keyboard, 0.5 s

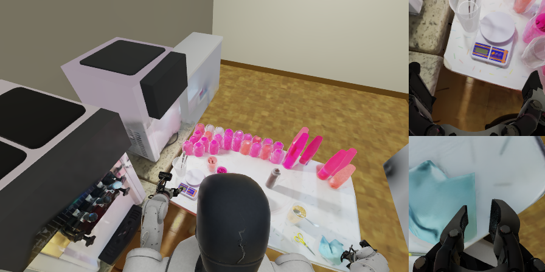R 819 1262 209, 17 97 18, 48 8 -87, 29. L -183 1014 537, 14 59 80, 98 1 -18, 121. Camera 1285, 1 73 68, 100 -1 0

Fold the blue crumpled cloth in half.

R> d4 f7 w1 k1 j2
